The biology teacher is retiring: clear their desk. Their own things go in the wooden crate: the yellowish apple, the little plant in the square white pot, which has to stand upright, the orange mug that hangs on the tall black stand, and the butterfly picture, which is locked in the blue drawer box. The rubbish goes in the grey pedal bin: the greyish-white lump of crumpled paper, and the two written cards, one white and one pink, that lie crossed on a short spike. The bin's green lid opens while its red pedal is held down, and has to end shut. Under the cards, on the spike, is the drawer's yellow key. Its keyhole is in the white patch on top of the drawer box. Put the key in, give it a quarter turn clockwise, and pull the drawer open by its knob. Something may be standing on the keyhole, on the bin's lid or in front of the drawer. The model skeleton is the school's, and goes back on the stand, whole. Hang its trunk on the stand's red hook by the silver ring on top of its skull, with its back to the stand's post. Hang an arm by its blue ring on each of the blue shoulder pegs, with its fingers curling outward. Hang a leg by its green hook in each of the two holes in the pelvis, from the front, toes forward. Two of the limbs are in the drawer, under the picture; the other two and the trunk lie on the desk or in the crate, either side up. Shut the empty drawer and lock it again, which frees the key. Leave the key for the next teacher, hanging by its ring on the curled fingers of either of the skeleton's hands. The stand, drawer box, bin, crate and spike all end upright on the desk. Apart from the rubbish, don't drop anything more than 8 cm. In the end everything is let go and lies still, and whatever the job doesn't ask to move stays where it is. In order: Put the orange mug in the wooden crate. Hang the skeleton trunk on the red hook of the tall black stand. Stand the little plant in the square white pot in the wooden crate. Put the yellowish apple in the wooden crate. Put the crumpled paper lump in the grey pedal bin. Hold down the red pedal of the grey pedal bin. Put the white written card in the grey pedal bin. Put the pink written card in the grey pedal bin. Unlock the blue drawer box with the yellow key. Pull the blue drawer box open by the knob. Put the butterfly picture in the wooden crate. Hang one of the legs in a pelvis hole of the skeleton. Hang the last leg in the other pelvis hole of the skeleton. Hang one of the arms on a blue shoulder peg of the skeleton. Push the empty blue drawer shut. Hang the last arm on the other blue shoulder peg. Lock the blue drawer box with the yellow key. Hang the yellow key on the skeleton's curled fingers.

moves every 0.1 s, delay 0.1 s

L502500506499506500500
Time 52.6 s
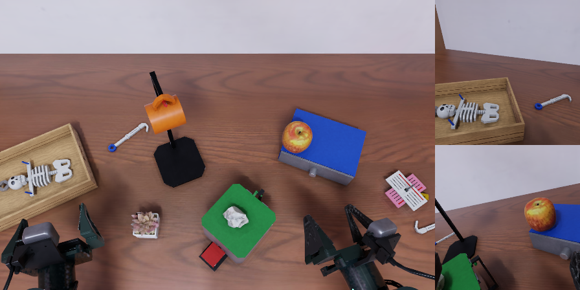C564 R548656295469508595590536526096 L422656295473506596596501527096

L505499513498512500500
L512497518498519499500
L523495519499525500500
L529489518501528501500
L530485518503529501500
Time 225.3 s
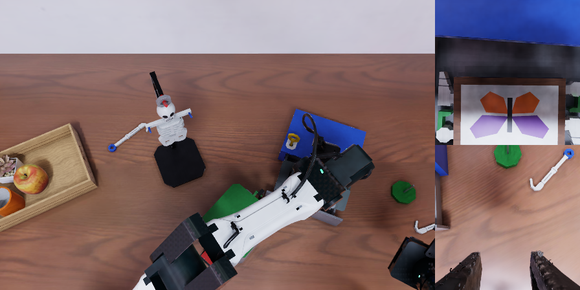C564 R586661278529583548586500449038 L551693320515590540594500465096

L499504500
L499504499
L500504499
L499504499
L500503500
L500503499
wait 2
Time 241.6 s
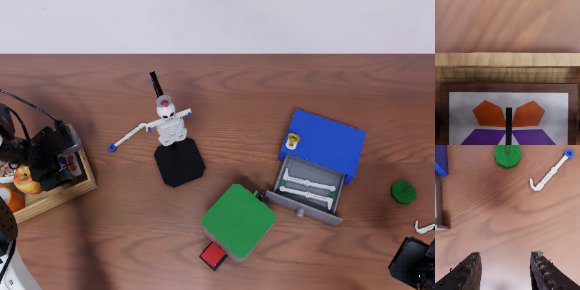C564 R586661278529583548586500449038 L405700338538591518544500410089

hold
hold
hold
hold
L500500500500500501514
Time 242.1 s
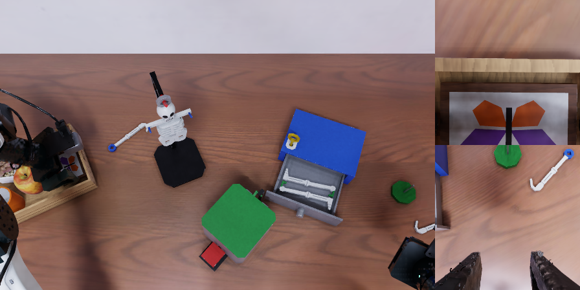C564 R586661278529583548586500449038 L405700338538591518544499410090

L500500500500500501509
L500499500500500501506
hold
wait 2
R493502511498505505500 L490486503503499502500
R486504522497509509500 L481474507506498503500
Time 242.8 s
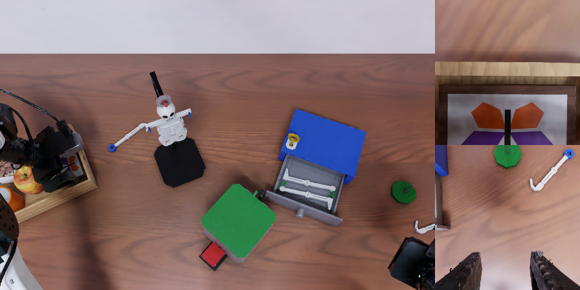C564 R585661278527583548586501450038 L406700338538591518544499410096

R482509531495521516500 L480467507506499503500
R483512535494533520500 L479460508507499504500
R483515538493543523493 L481454506507500504500
R481517540493548525493 L483448503507501504500
R478518541493550526493 L485447501507501504500
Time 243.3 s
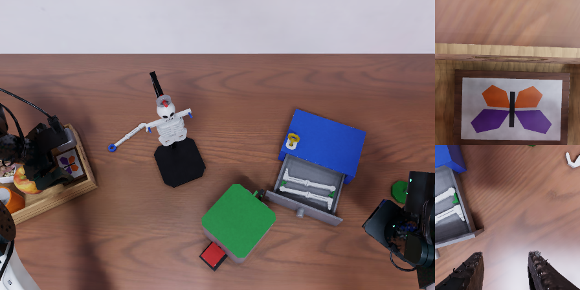C564 R575669295514596526562512422030 L403692337539590517546497411096

R475517542494550527500 L486449500506501504500
R471519542493549529495 L494469499504502502500
R468521541492547530500 L500488500502502502500
R466525537491544529500 L500492501502502501500
R466527533490542528500 L499492500
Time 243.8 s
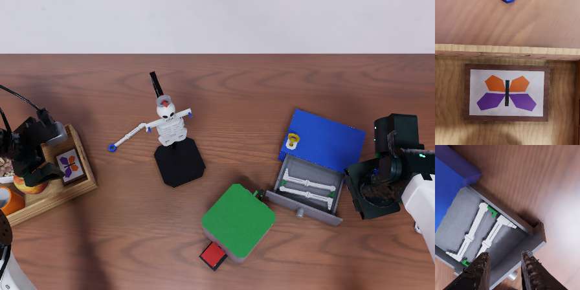C564 R566677311494599514511515402025 L402687336539590517546497411096

R469526527491535524500 L498491500502501502500
R473525523493529520500 L498491500502501502500
R480519517496519513500 L498492500
R486516512498512509500 L498492499
R491510507499507505500 L498492500502501501500
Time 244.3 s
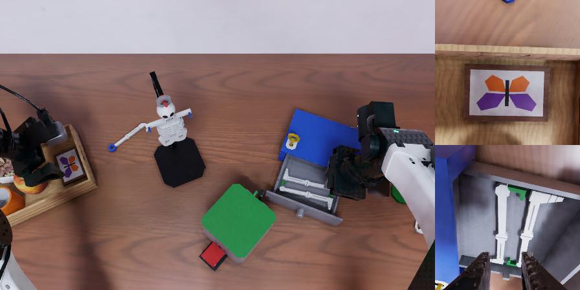C564 R559686320477596513476508403025 L402687336539590517546497411096

R494507501498504503500 L498492500
R495507497497502502500 L498492500
R495507497497501501500 L498493500
R496507497497501501500 L499495500
R496507497497501501500 L499498501
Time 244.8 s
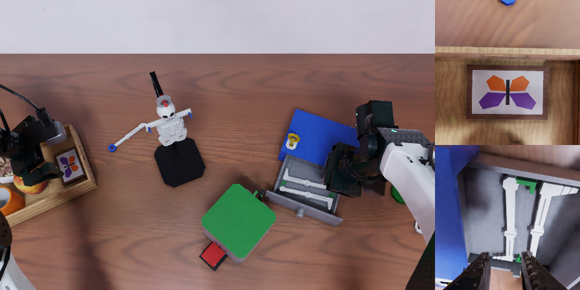C564 R558687322476596515473508404025 L402685336538590518545499411096

R497506497
R498504498
R499503498
R500502498
R500502498
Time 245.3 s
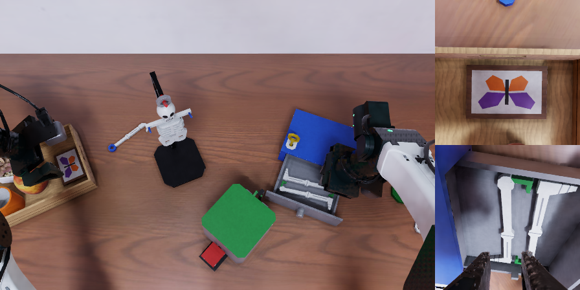C564 R557688321475596513472506404025 L402685336539590518545499411096

R500502498
R500502498
R500501498
R500501498
hold
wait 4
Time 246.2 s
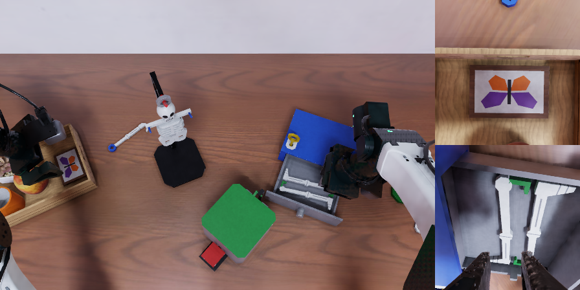C564 R557688321475596513472506404025 L402685337538591519545499411096

R499506499
R498513497498500500500
R497517498
R497519500
R498518502500500500500
R498516502
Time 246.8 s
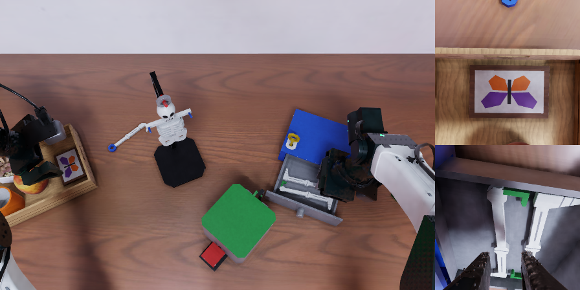C564 R556695321475596512473505404025 L402685337538591519545499411096

R498513502
R498511502
R499508502501500500500
R500506502
R500503501
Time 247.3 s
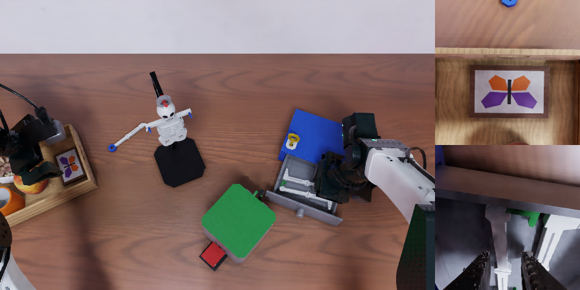C564 R556699321475596512473505404025 L402685337538591519545499411096

hold
hold
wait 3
R500500500500500500476
R500500500500500500476
R500500500500500500493
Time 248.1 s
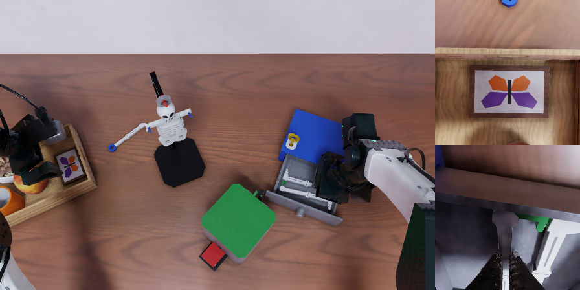C564 R556699322475596513473506404007 L402685337538591519545499411096

R500500500500500500494
R500500500500500500494
R500483507503500500494
R501467514506500500494
R501458515507500500494
R501452518509500499494
R501462509506500500494
R500474501502500500494
